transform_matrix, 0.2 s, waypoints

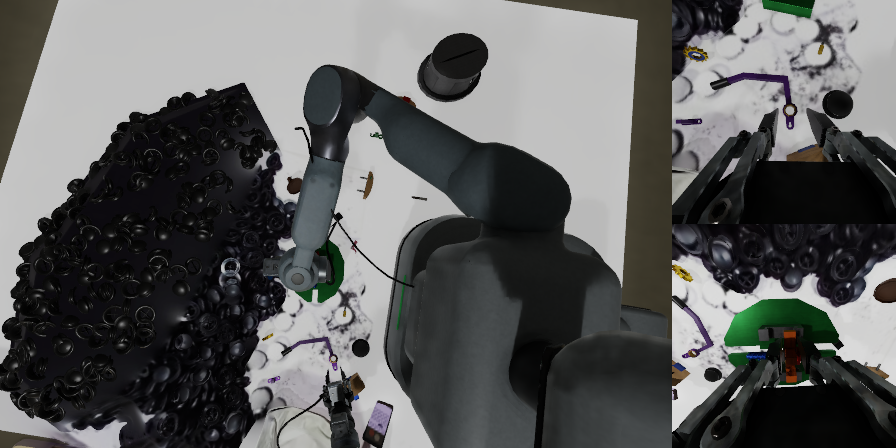R 335 -65 185, 4 -1 -100, 12 -99 2, 23. L 195 259 84, 20 -49 -85, -93 -37 -1, 39. Camera 246 -89 1187, 2 -12 -99, -99 -16 0
right matrix: 0.992 0.121 0.043 0.335 0.122 -0.992 -0.014 -0.065 0.041 0.020 -0.999 0.185; gripper: 0.023
left matrix: 0.313 -0.928 0.203 0.195 -0.790 -0.373 -0.487 0.259 0.528 -0.007 -0.849 0.084; gripper: 0.039

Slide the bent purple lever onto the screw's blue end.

right matrix: 0.992 0.119 0.048 0.337 0.119 -0.993 -0.013 -0.065 0.046 0.018 -0.999 0.186
left matrix: 0.324 -0.924 0.202 0.184 -0.802 -0.382 -0.459 0.277 0.501 -0.013 -0.865 0.073; gripper: 0.040
